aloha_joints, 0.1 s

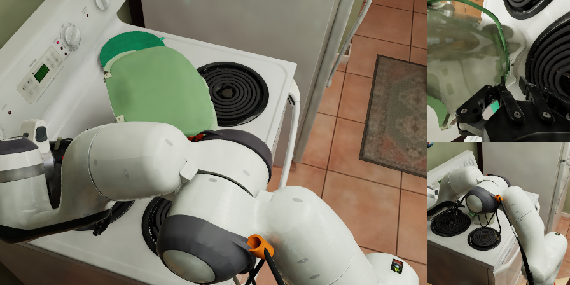R joints 44 40 10 -81 -56 82 50, 546 330 80, 34 -80 -50, -6 51 -86, 35. Camera -76 288 911, 56 -18 -81, -29 -96 2
[0.775, 0.690, 0.166, -1.410, -0.969, 1.426, 0.867, 0.40]

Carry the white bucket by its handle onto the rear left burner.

[0.796, 0.704, 0.151, -1.418, -1.015, 1.425, 0.901, 0.40]
